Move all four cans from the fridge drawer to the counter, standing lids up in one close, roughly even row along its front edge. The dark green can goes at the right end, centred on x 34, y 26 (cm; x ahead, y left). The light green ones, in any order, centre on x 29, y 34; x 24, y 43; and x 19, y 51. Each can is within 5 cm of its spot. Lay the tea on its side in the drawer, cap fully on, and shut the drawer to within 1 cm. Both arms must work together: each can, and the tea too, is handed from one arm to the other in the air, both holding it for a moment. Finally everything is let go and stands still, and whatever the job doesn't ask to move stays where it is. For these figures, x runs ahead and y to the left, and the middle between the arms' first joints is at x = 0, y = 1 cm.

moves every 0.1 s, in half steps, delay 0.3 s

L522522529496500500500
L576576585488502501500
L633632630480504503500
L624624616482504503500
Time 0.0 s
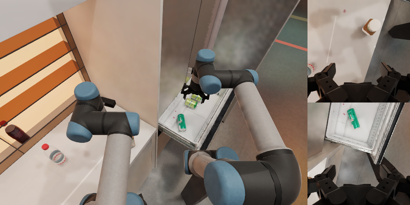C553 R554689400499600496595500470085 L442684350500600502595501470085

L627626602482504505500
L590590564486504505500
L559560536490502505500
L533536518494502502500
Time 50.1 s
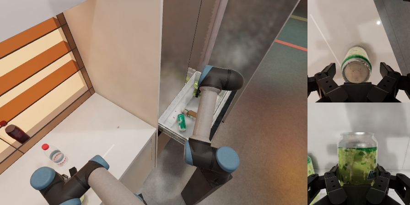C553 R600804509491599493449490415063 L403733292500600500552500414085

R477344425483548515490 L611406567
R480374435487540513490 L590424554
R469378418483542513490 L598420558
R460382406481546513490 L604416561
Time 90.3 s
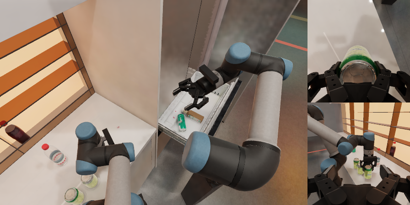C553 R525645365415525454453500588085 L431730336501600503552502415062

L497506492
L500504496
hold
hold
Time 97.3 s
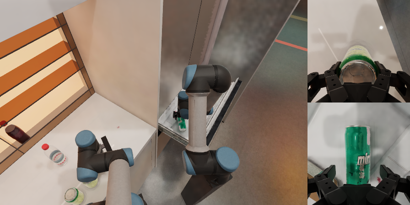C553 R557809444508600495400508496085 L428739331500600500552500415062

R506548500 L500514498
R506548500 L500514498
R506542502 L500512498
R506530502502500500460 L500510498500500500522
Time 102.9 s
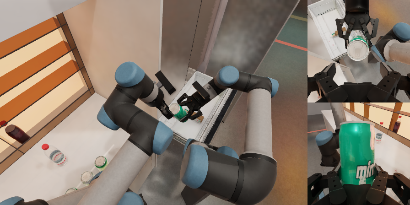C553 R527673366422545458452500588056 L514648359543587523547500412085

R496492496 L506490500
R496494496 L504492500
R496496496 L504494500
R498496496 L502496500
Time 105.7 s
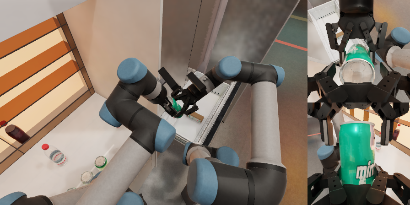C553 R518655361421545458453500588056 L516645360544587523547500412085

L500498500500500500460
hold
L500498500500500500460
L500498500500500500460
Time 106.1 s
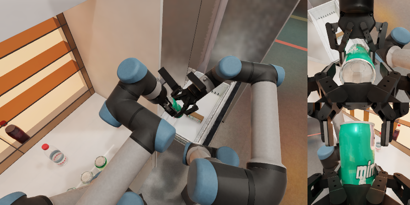C553 R518655361421545458453500588056 L516645360544587523547500412079

L500498498500500500460
L500498498500500500460
L502498498500500500460
L500498498
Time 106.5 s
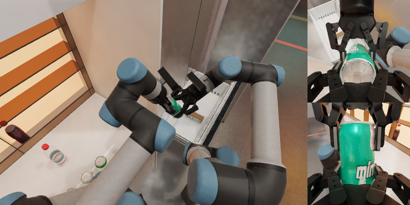C553 R518655361421545458453500588056 L516644360544587524547500412055

R500502500500500500530 L502498500
R500500502500500500530 L502498500
R500500502500500500530 L502498500
R500500502500500500530 L502498500
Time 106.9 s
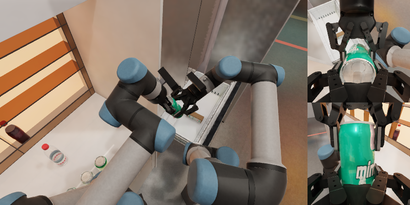C553 R518655361421545458453500588056 L516644360544587524547500412055

R517490509500500500525 L502498500
R531478518500500500511 L500498500
R550464527
R564452534
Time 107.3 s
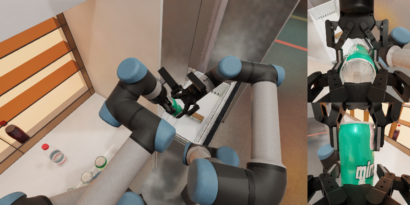C553 R518655361421545458453500588080 L516644360544587523547500412055

R554460528
R539472519
R525484512
R514492505
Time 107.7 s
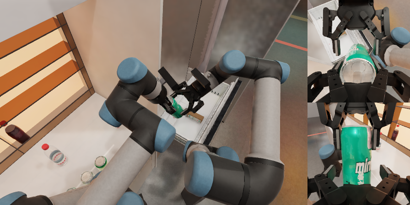C553 R523651363421545458453500588085 L516644360544587523547500412055

R508496503
R504498502
hold
hold
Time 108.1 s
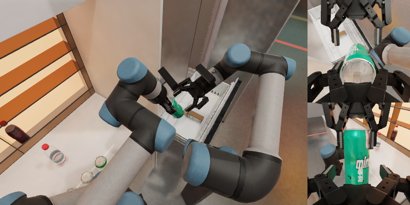C553 R526649365421545458453500588085 L516644360544587523547500412055

L487520511500498504490
L448574535499496514490
L386650564498492528490
L309736579493488545490
L328710565493490539490
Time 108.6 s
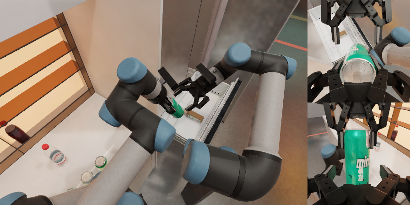C553 R527648365421545458453500588085 L516645360544587524547500412055

L365662543494492530490
L321700522486494535490
L360652509488496527490
L292718482480494535490
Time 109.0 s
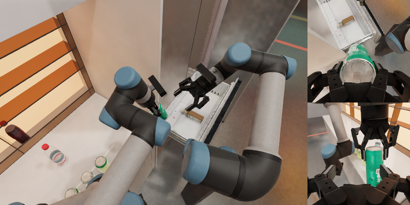C553 R527648365421545458453500588085 L499665368530592524550506414055

L332674477482496527490
L285718438474496532490
L334668443478498524490
L311692406472498524490
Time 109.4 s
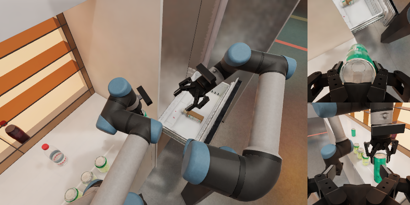C553 R527648365421545458453500588085 L480686370518596520551508414055

L360644421477498518490
L359648399475498516490
L386622405479500513490
L417590425485500509490
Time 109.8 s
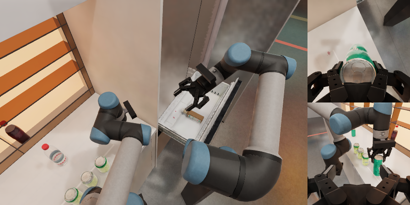C553 R527648366421545458453500588085 L458708364506599511552506414055

L447560449488500505490
L472534470494500502490
L487520485
L493512490
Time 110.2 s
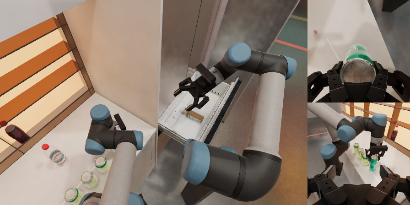C553 R527648365421545458453500588085 L444723354501600502552501414055

L498508494
L498506496
hold
hold
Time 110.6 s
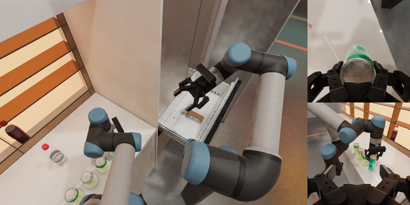C553 R527648365421545458453500588085 L441726351500600501552500414055

hold
R502504506
R512512525500504500500
R526524556502508498500
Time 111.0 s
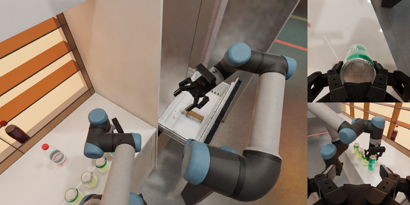C553 R527648365421545458453500588085 L441726351500600500552500414055

R544542593502514498500
R565562632502520496500
R589586666500526496500
R615608693500532496500
R597592656500528496500
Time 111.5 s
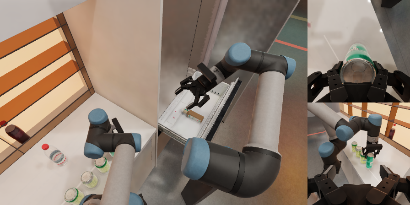C553 R529651371421546460455500589085 L441726351500600500552500414055

R617610667500532496500
R638630675500536496500
R616608641500528496500
R642634653500534496500
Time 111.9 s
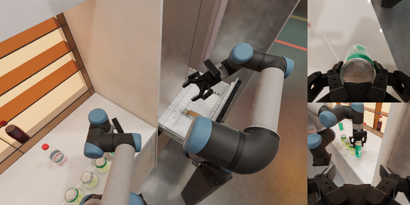C553 R540662391417548470465500594085 L441726351500600500552500414055

R669658657500538494500
R641632625500532496500
R667658629500536496500
R689682624500542494500
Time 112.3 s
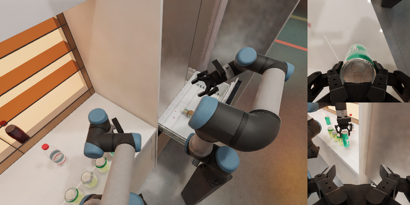C553 R555676410415549481478500598085 L441726351500600500552500414055

R655650596500534496500
R676678593500538496500
R692698582500542496500
R654662560500534496500
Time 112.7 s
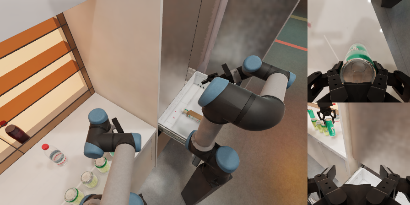C553 R575694426414551494493501600085 L441726351500600500552500414055

R672684551500540496500
R679698534498542496500
R642660523498534496500
R651676512498538496500
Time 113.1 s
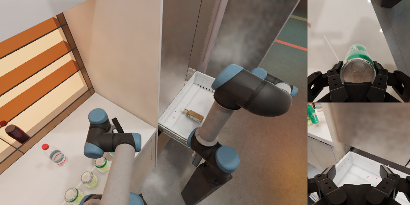C553 R596715436415553507509500600085 L441726351500600500552500414055

R650686500498540496500
R656700488500542496500
R651706476500544496500
R638698465500542496500
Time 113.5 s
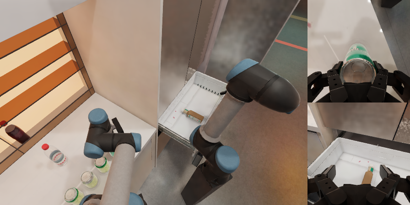C553 R614736439419555520524501597085 L441726351500600500552500414055

R619682458500540498500
R601660457498536498500
R579636459498532498500
R562608464498526498500
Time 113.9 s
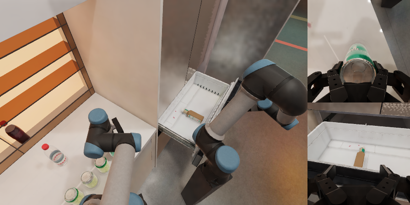C553 R632759438424556533540500591085 L441726351500600500552500414055

R542578473500518500500
R525550482500512500500
R513530489500506500500
R506516494
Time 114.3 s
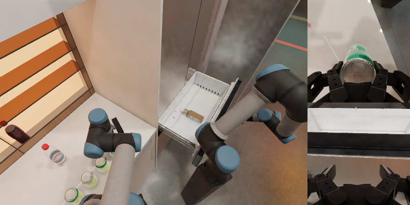C553 R643776433430557543552500585085 L441726351500600500552500414055

R504510496
R502506498
R500506498
R500504498
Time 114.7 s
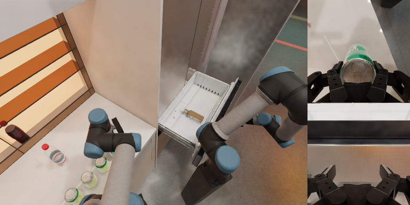C553 R645780431432558545555500583085 L441726351500600500552500414055

hold
hold
hold
hold
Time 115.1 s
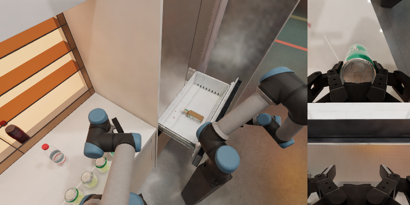C553 R645781431432558546555500583085 L441726351500600500552500414055

hold
R494508504 L500502500
R487518509 L500506500
R481526513 L500508500
R475532518 L500512500
R471534520 L500514500
R471536520 L500516498
R471534520 L500516498
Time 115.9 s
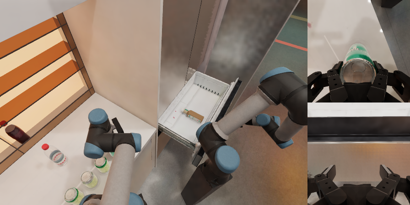C553 R644783432432558545556500583085 L441726351500600500552500414055

R471524522 L500518498
R469516522 L500520498
R471508520 L500522498
R473504518 L500524500
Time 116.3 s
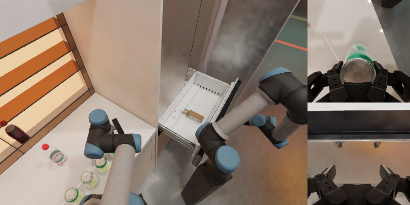C553 R641787434432558545556500583085 L441728351500600501552500414055

R477500516 L500522500
R481500513 L500522500
R483500513 L500518498
R485500513 L500516498
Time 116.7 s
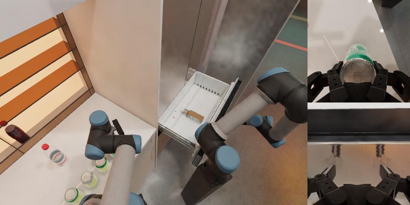C553 R638789436432558545556500583085 L441730351500600501552500414055

R485500513 L500514498
R483498513 L500512498
R479498513 L500510498
R477498516 L500508498
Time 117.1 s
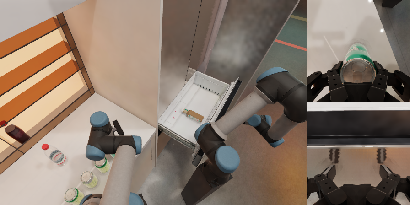C553 R636789437432558545556500583085 L441732351500600501552500414055

R471498520 L500506498498500500530
R466498524 L500506500498500500530
R460498527 L500504500498500500530
R458498529 L500502500500500500530
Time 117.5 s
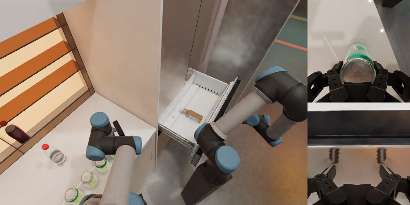C553 R635789438432558545556500583085 L441733351500600501552500414055

R456498531 L500500500500500500527
R454498531 L500500500500500500512
R454498531
R458498529
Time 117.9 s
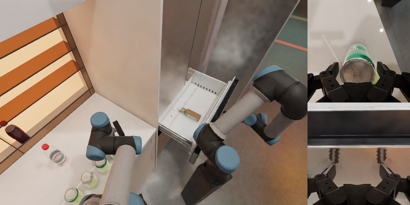C553 R631789440432558545556500583085 L441734351500600500552500414073

R460498529 L500498500
R460498529
R458498529 L500496500
R456498531 L500496500
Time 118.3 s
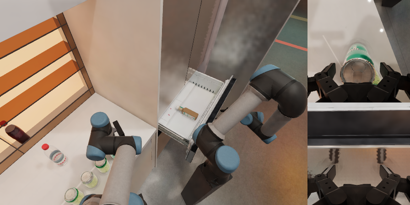C553 R626789444432558545556500583085 L441734351500600500552500414085

R456498531 L500494500
R454498531 L500494502
R454498531 L500492502
R460498529 L500492502
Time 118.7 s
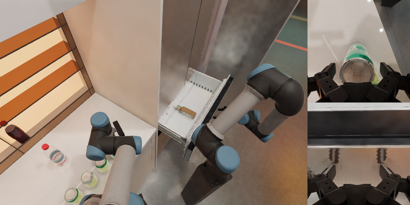C553 R621789447432558545556500583085 L441734351500600499552499414085

R460498527 L500482502
R460498529 L500472502
R458498529 L500462502500500502500
R456498529 L500456502
